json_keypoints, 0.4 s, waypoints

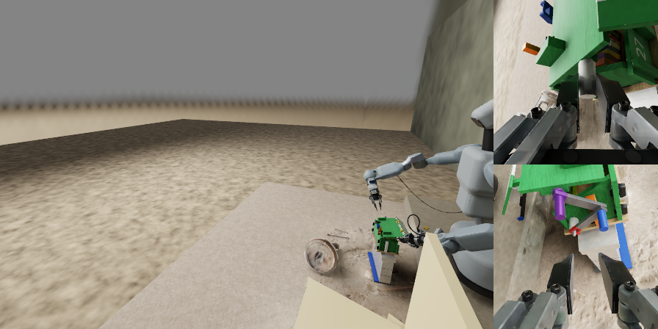R 484 -187 349, -31 67 -67, 94 13 -31, 24. L 371 195 338, 63 -62 -47, -65 -9 -75, 15. Camera 602 1836 1219, 44 -86 -28, -89 -45 0
{"right": {"points": [521.3, -267.6, 429.7, 463.3, -189.8, 355.7, 504.9, -184.1, 342.2]}, "left": {"points": [296.1, 270.0, 394.1, 359.8, 193.5, 324.8, 382.5, 196.8, 350.9]}}

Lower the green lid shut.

{"right": {"points": [521.3, -266.8, 429.8, 463.6, -188.7, 355.9, 505.1, -183.2, 342.4]}, "left": {"points": [284.3, 267.5, 348.7, 367.7, 194.3, 302.0, 376.5, 195.6, 319.9]}}
